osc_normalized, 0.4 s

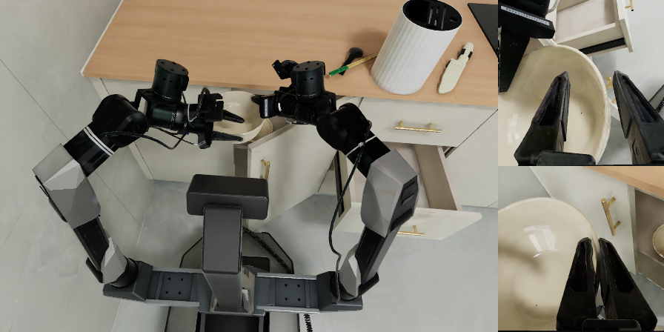R 355 -43 273, 58 70 -42, 62 -71 -33, 9. L 240 -4 293, 16 -88 -44, -92 3 -39, 37. Camera -172 -39 797, 53 1 -85, 5 -100 2

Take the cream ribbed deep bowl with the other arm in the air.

[-0.003, 0.002, -0.013, 0.001, 0.003, -0.003, 1.00, -0.026, 0.103, 0.178, -0.040, 0.003, -0.007, 0.31]
